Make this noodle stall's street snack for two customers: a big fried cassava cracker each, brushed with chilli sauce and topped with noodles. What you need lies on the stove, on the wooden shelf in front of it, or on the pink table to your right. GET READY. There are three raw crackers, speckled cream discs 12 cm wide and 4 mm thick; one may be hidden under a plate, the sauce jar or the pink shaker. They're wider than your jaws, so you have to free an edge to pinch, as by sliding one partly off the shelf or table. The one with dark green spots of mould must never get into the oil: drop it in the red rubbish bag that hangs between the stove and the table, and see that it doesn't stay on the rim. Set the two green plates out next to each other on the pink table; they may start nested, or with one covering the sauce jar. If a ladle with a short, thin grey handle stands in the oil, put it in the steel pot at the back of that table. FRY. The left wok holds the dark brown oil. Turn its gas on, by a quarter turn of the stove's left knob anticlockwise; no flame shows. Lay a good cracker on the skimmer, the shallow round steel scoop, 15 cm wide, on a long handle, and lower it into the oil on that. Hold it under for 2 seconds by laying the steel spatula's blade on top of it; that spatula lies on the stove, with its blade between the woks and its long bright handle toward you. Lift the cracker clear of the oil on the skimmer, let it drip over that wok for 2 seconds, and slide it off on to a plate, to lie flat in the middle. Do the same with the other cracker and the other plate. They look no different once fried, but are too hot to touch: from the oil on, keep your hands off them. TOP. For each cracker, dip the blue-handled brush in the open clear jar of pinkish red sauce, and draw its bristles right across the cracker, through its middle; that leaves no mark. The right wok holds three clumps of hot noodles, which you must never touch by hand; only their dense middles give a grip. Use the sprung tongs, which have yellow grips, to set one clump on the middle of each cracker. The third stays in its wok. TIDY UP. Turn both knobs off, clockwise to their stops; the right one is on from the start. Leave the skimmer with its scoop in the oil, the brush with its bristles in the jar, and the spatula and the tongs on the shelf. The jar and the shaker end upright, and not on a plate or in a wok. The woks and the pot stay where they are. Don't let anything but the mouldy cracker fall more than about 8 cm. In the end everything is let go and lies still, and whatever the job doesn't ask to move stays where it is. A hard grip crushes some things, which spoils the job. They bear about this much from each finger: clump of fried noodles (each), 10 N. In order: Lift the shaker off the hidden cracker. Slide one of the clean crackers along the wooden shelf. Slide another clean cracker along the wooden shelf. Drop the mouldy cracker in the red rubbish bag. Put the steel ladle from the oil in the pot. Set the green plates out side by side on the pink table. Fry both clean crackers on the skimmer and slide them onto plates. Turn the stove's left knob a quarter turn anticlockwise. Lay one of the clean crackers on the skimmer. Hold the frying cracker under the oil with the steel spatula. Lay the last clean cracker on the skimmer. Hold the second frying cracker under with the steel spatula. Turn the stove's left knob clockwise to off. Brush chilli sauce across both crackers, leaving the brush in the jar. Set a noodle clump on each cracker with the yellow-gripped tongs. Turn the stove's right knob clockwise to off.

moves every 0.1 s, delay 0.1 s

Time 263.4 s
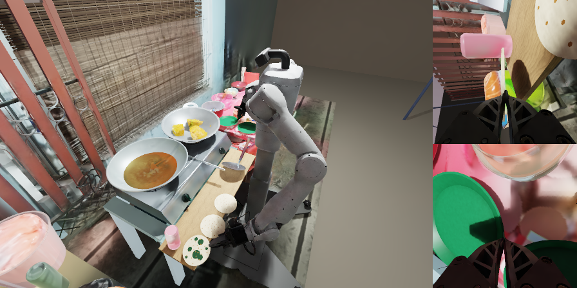C539 R544721605468595495595532500003e621613574 L492713343406524477524597506004e589630381

R498510501
R500508501
R500504501500499500514
R500501500500499500514
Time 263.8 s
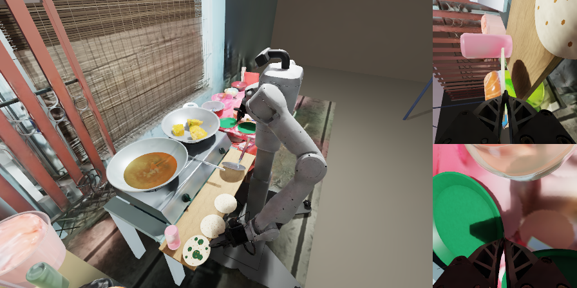C539 R543725605468595495595532500004e620618573 L492713343406524477524597506004e589630381

R501500500500500500511
hold
hold
hold
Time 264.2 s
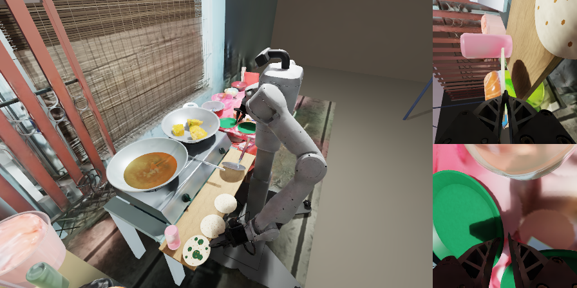C539 R543725605468595495595532501016e620618573 L492713343406524477524597506004e589630381

hold
R500494501
R501488501
R501485501
R502486500
R502486499500500500508
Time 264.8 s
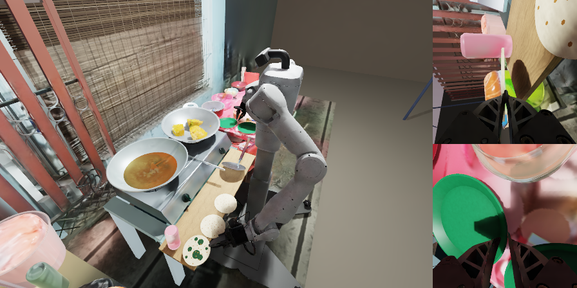C539 R543721606468595495595532500016e621614574 L492713343406524477524597506004e589630381

R502486500500500500508
R503487500500499499505
R502487500
R501492499
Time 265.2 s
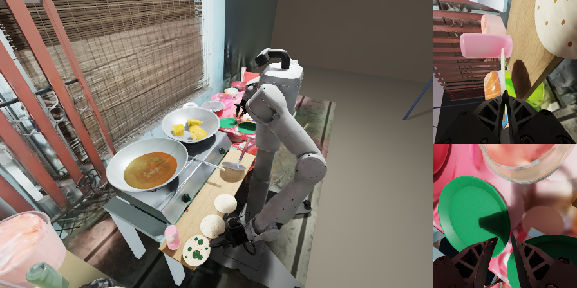C539 R544715606468595495595532501024e621607576 L492713343406524477524597506004e589630381

R501498499
hold
hold
hold
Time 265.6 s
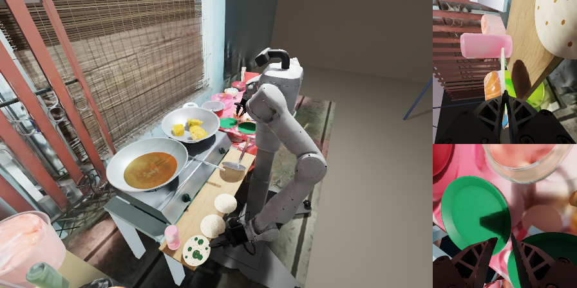C539 R544713606468595495595532501024e621604577 L492713343406524477524597506004e589630381

R500501501e500500500
R500501503502500501500e501500500
R499502506504499502500e501501499
R498503509506498502500e501502499
R496504511508498502500e501503499
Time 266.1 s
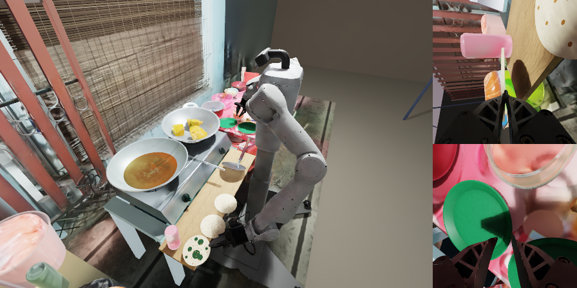C539 R543714608467594499594533503024e621604577 L492713343406524477524597506004e589630381

R494504512509497503500e501504499
R492503513510495505500e501504498
R490502514512494505500e502505498
R489501514514493506500e502505498
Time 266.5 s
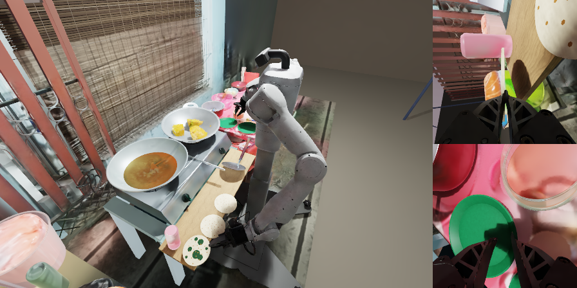C539 R540714614461591510592538514024e622606576 L492713343406524477524597506004e589630381

R484498510514491507500e502505497
R483496507514489508500e502506497
R478493503515486509500e502506497
R477492498515485509500e502507497
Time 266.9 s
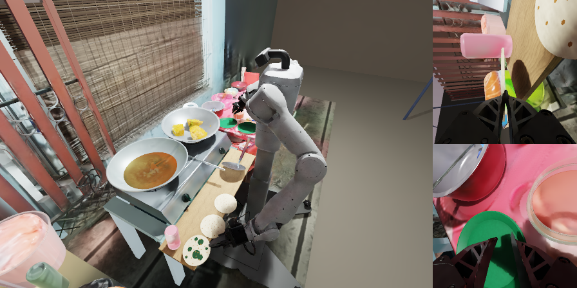C539 R533712619448582523583542536024e622608575 L492713343406524477524597506004e589630381

R474490490515483510500e501507497
R472488483514480511500e501507497
R472488474514478511500e501508497
R474487467513477511500e501508496
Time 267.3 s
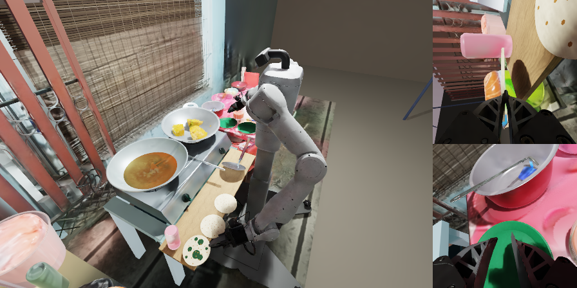C539 R522707614429567523562542566024e623610574 L492713343406524477524597506004e589630381

R476488456512474511500e501508496
R480489449512473511500e501508496
R485491441510471510500e501508496
R491493434509470510500e501508497
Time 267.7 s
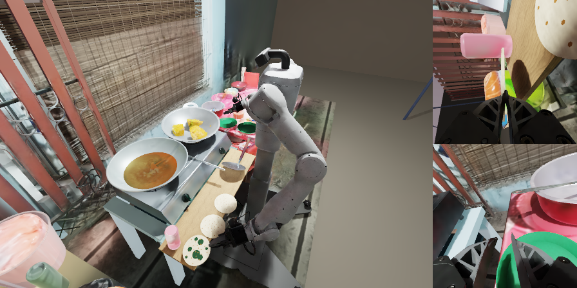C539 R512701595414551503523535591024e624613573 L492713343406524477524597506004e589630381

R498495432509470509500e500507497
R507500428508469508500e500507497
R514501429507469507500e500507496
R522505431506469505500e500507496
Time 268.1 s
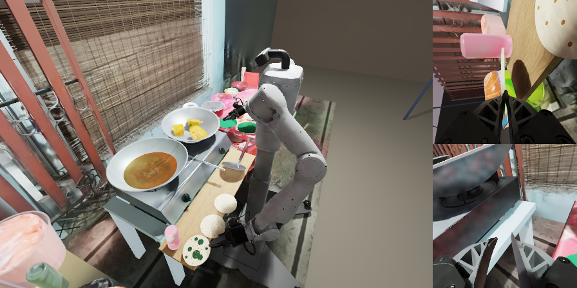C539 R513700566415541469476522595024e624616571 L492713343406524477524597506004e589630381

R527506435505470505500e500507497
R532508440505471504500e500507497
R536510446505472503500e500506497
R538510452504474503500e500506497
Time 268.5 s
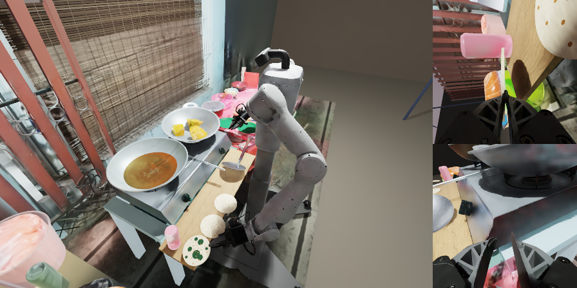C539 R526702540433540437436512576024e624618570 L492713343406524477524597506004e589630381

R538510459503476502500e500506497
R536510466503478501500e499505498
R533509474503481501500e499504498
R529508479502484501500e500504498
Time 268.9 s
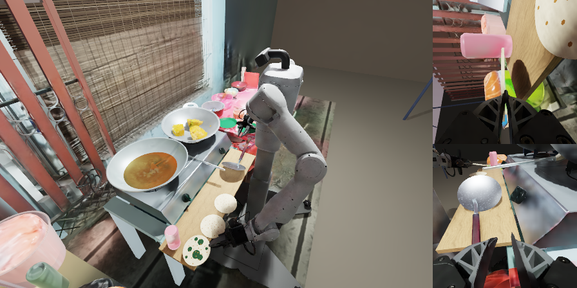C539 R542707525457543421414506550024e624620569 L492713343406524477524597506004e589630381

R524507484502487500500e500503498
R517506489502491500500e500502499
R509503494501495501500e500501500
R504501497e499501500
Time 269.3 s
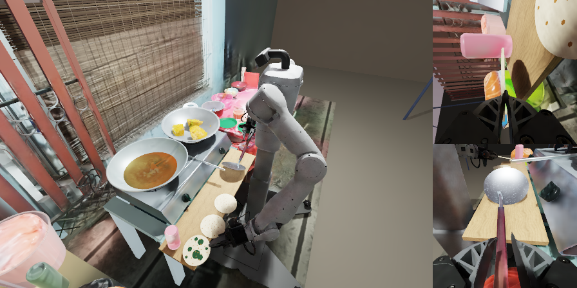C539 R551709519470545416407504536024e624621568 L492713343406524477524597506004e589630381

hold
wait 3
R500506496500500500510
R499510493500499500510
R497512492499500500506
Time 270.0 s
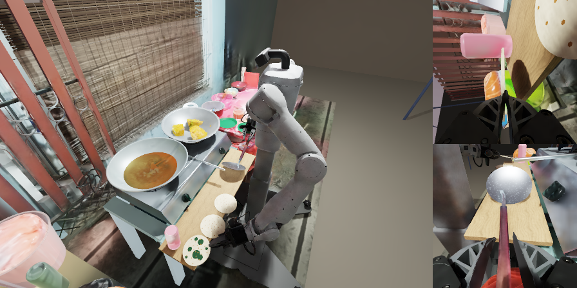C539 R552711518471545415406504534031e624623568 L492713343406524477524597506004e589630381

R496512493
R498510494
R498509494
R497511493
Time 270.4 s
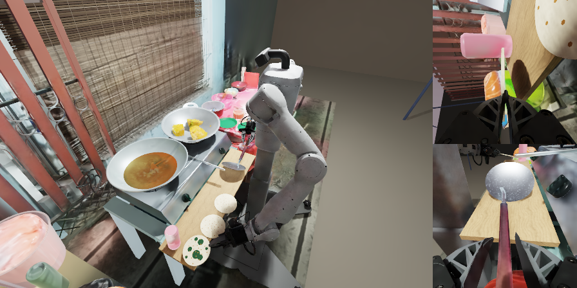C539 R551715515471545415406504534034e623628565 L492713343406524477524597506004e589630381

R497512491
R497512492
R497510493500499499500
R497510493
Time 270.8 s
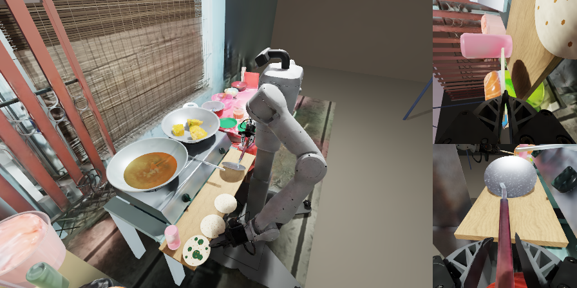C539 R550720512472545415406504534034e622632562 L492713343406524477524597506004e589630381

R497511493
R499509494
R498506496
R498505497
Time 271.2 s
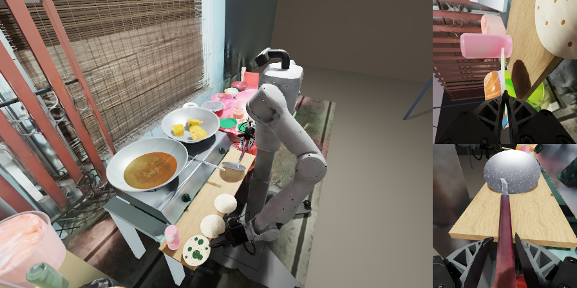C539 R550724510472545415406505533034e621635560 L492713343406524477524597506004e589630381

R498503498500501501466
R499501499500501501466
R501501500500500500481
R501501500500500499482
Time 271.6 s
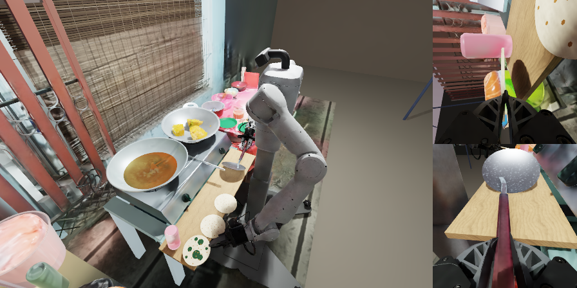C539 R549724509471545415406504534019e620636559 L492713343406524477524597506004e589630381

R500500500500500499482
R500500500500500500482
R500495500
R500489500
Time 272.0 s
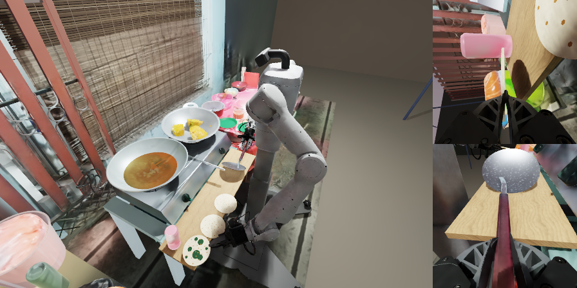C539 R549724509472545415406504533020e620636559 L492713343406524477524597506004e589630381

R499484500
R499487500
R499487500
R498485500
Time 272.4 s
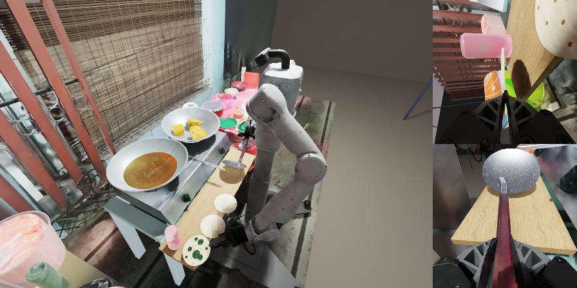C539 R550720509472545415406504533020e622633561 L492713343406524477524597506004e589630381

R498483500
R499487500
R499493500
R499497500
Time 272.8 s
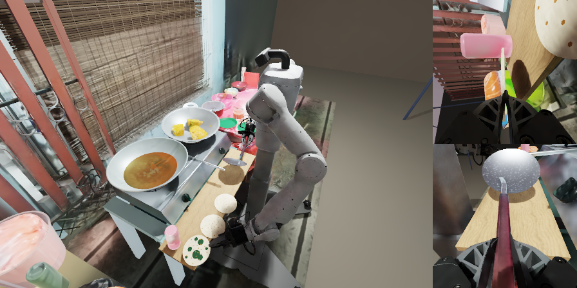C539 R550715509472545415406504533020e623629563 L492713343406524477524597506004e589630381

R498498500
R498498501
R498498501
R498498501
hold
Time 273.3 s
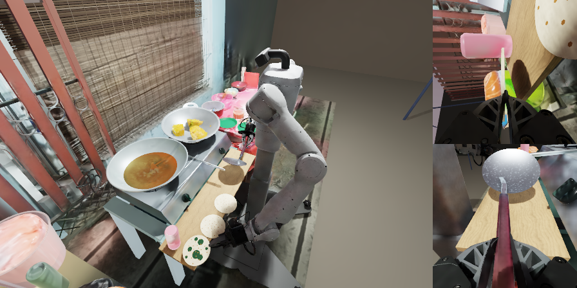C539 R549715509472545415406504534020e623629564 L492713343406524477524597506004e589630381

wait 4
R491496494499502501490e499502499
R468483478496506503490e496507498
R442465457492510505490e491513495
R426445441490513507490e487518494
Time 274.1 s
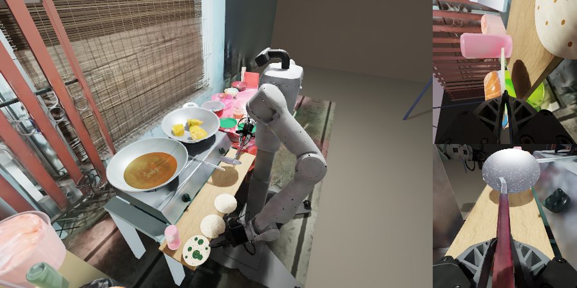C539 R540710504465541416408503540020e622631563 L492713343406524477524597506004e589630381

R423429433488514507490e483520493
R432418432488512506490e480521493
R447416437489509505490e478519493
R464421446491507505490e479516494
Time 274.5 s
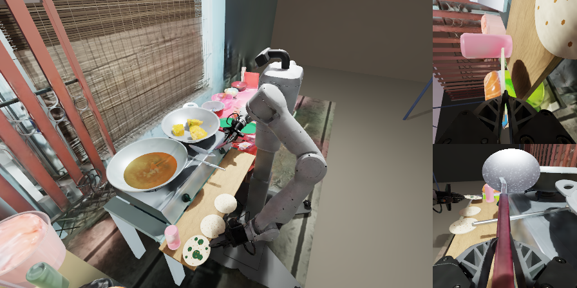C539 R511683479445526420418504557020e616638560 L492713343406524477524597506004e589630381

R480437458493504503490e483512495
R492459474496501502490e489508497
R498483489e495503499
R500496496
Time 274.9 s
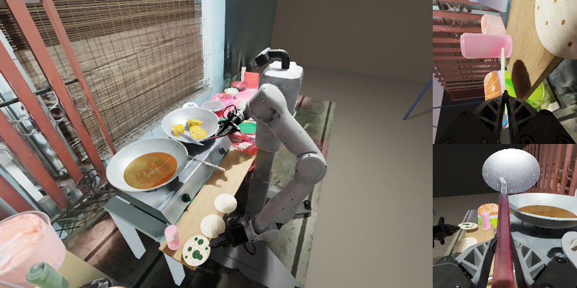C539 R503661465440518422421506561020e610642559 L492713343406524477524597506004e589630381

hold
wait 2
R498500499499501500490e499501499
R490498502498503499490e496503498
R480496505496506497490e491506497
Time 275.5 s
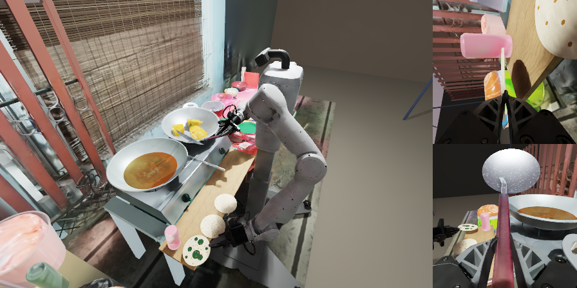C539 R502660465439517422422507562020e609643558 L492713343406524477524597506004e589630381

R470494507494509496490e485509496
R463493508493511495490e479511494
R457494508493513494490e474512493
R454494507493513492490e468512493
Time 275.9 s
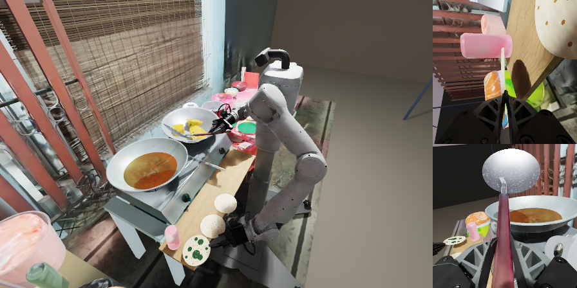C539 R489658468430515430433518572020e602646556 L492713343406524477524597506004e589630381

R453495505492512490490e463511492
R453496502493511489490e458509491
R455498497494510488490e454507490
R459499491496508487490e451503489
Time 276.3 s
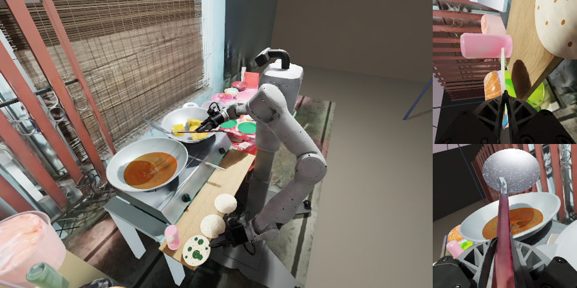C539 R470657470421520442451536579020e587650553 L492713343406524477524597506004e589630381

R464501485499506485490e448499488
R470501479501504485490e445494488
R476499474504501486490e445489487
R483500471507498486490e446484486
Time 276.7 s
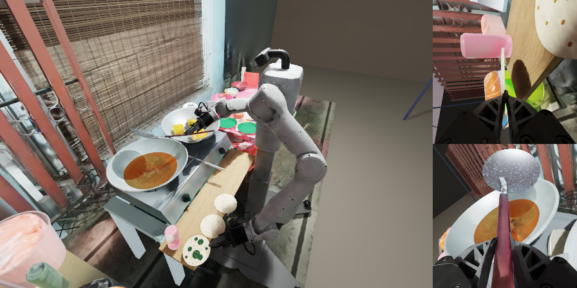C539 R456658463423538449468547582020e566650547 L492713343406524477524597506004e589630381

R490498471510497487490e448480485
R496498473513495488490e451476484
R500496475515494490490e454473484
R502495479516494492490e458471483
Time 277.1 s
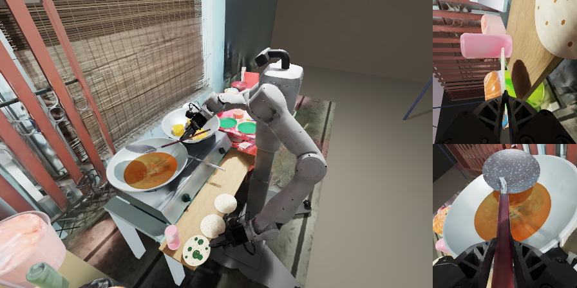C539 R454659451436560453473540588020e546641541 L492713343406524477524597506004e589630381

R505494483517493494490e463470483
R506494488518493495490e468470483
R505493492518494497490e473471483
R504492494516494499490e478474485
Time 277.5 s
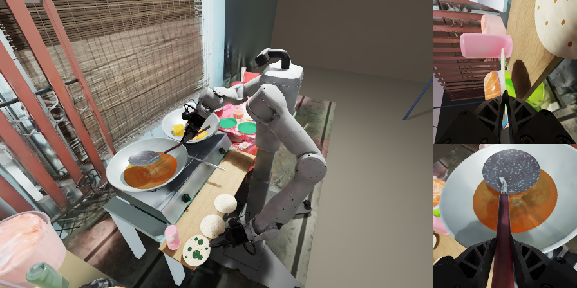C539 R457657445446576464467521592020e532630534 L492713343406524477524597506004e589630381

R504493496514495499490e483477487
R502494499512496499490e487481489
R501495500509497500490e491486492
R500497501505498501490e495492496
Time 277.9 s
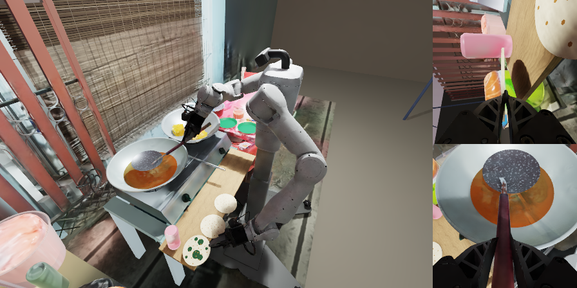C539 R460655443450583475461504592020e526622528 L492713343406524477524597506004e589630381

Re498497498
hold
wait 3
L500497507500503501498e502498500
L500490528502510502498e508493502
